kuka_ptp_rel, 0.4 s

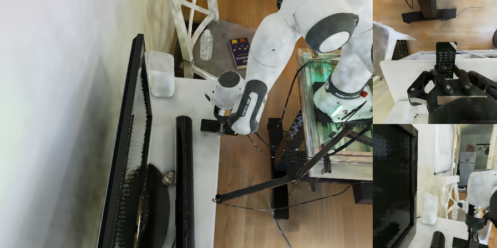R joints 21 38 -3 -140 36 178 -14, 414 80 66, -1 0 -100, 5 100 0, 54. Camera 520 712 1296, 3 -46 -89, -100 -7 1

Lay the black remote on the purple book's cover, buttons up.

PTP_REL {A1 -0.02, A2 -0.01, A3 0.04, A4 -0.05, A5 -0.15, A6 0.05, A7 0.16}
GRIP(14.0)
